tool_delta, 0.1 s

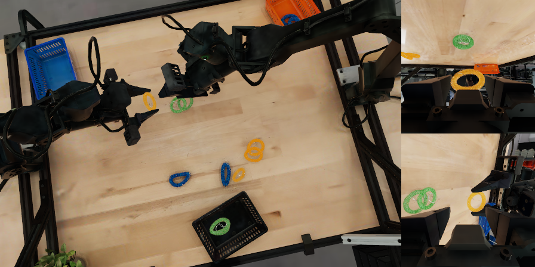R -75 601 189, -76 60 -26, -56 -80 -21, 57. L -132 620 179, 81 48 34, -39 1 92, 49. Camera 714, -1 99 16, 100 1 0

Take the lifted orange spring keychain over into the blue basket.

R524482487513501506501 L512520477499513499459
